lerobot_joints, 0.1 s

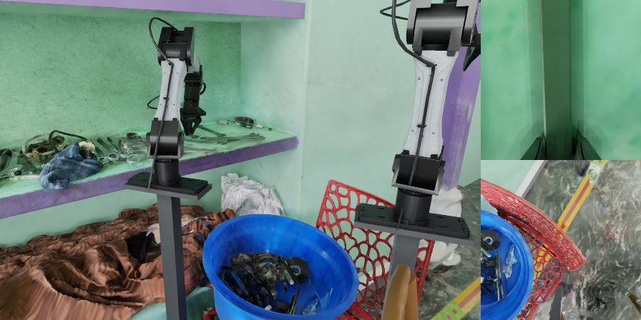R joints -14 78 98 -84 -7 -11, 274 -328 296, 45 1 -89, -2 -100 -2, 98. L joints 19 132 105 -51 -9 -37, 457 462 14, 14 21 -97, 84 -54 0, 18. Camera -714 -176 343, 89 32 -32, 34 -94 0
{"right_j1.pos": -13.9, "right_j2.pos": 77.6, "right_j3.pos": 97.7, "right_j4.pos": -84.2, "right_j5.pos": -7.0, "right_j6.pos": -10.9, "right_grip.pos": 100, "left_j1.pos": 18.9, "left_j2.pos": 132.3, "left_j3.pos": 104.9, "left_j4.pos": -51.0, "left_j5.pos": -8.9, "left_j6.pos": -37.5, "left_grip.pos": 18}

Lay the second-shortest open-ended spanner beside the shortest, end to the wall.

{"right_j1.pos": -13.9, "right_j2.pos": 77.6, "right_j3.pos": 97.7, "right_j4.pos": -84.2, "right_j5.pos": -7.0, "right_j6.pos": -10.9, "right_grip.pos": 100, "left_j1.pos": 19.2, "left_j2.pos": 132.3, "left_j3.pos": 104.7, "left_j4.pos": -51.2, "left_j5.pos": -9.3, "left_j6.pos": -37.0, "left_grip.pos": 35}
